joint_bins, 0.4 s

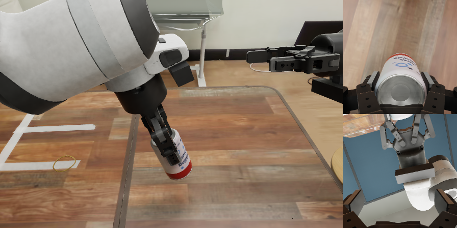R joints 10 20 -31 -131 71 68 -4, 425 -139 258, -14 99 1, -96 -14 26, 85. L joints 2 -6 -34 -156 -48 156 44, 362 23 124, 4 -32 -95, -97 -22 4, 50. Camera -35 18 465, 83 0 -56, -1 -100 -2

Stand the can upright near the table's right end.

128 128 128 128 128 128 128 255 121 118 163 133 68 86 202 31
